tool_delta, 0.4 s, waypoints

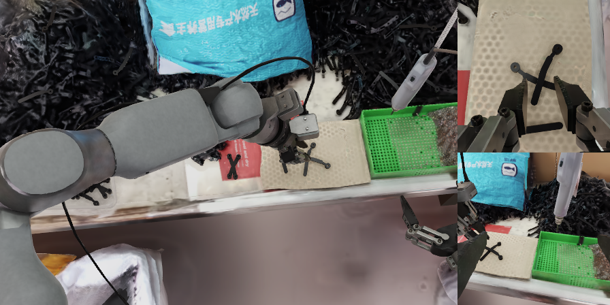R 339 911 319, -26 26 93, 96 -1 27, 100. L 158 1082 456, 49 87 9, 20 -1 -98, 25. Camera 1143, 0 92 39, 100 0 0

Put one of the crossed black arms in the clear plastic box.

L513506510472505549501
